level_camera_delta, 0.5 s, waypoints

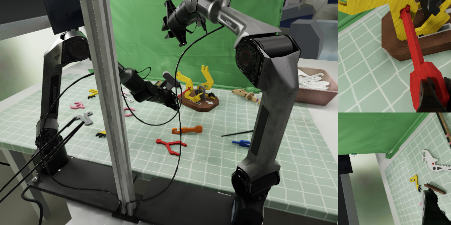R -6 167 787, -40 53 75, 36 84 -41, 23. L 22 449 819, 49 50 71, 64 35 -68, 15. Camera 531, 0 54 84, 100 0 0

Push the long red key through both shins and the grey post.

R500500500 L504504494498503501545
